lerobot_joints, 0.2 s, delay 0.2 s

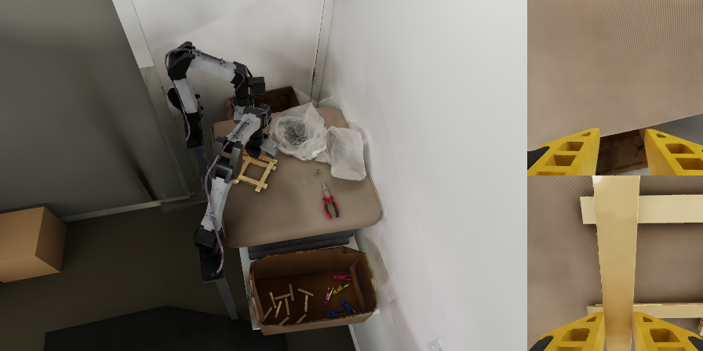R joints 56 135 120 -76 0 91, 257 67 63, 0 0 -100, -58 -82 0, 17. L joints -6 85 56 -61 1 100, 238 288 71, -2 0 -100, -96 27 2, 32. Camera 107 -809 1262, 11 53 -84, 98 -21 0
{"right_j1.pos": 55.6, "right_j2.pos": 134.8, "right_j3.pos": 120.2, "right_j4.pos": -76.0, "right_j5.pos": 0.4, "right_j6.pos": 90.9, "right_grip.pos": 18, "left_j1.pos": -5.6, "left_j2.pos": 85.5, "left_j3.pos": 55.7, "left_j4.pos": -61.3, "left_j5.pos": 0.6, "left_j6.pos": 100.3, "left_grip.pos": 34}

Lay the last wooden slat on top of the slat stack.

{"right_j1.pos": 55.4, "right_j2.pos": 135.2, "right_j3.pos": 120.0, "right_j4.pos": -76.0, "right_j5.pos": 0.2, "right_j6.pos": 90.6, "right_grip.pos": 14, "left_j1.pos": -5.6, "left_j2.pos": 85.5, "left_j3.pos": 55.7, "left_j4.pos": -61.3, "left_j5.pos": 0.6, "left_j6.pos": 100.3, "left_grip.pos": 34}
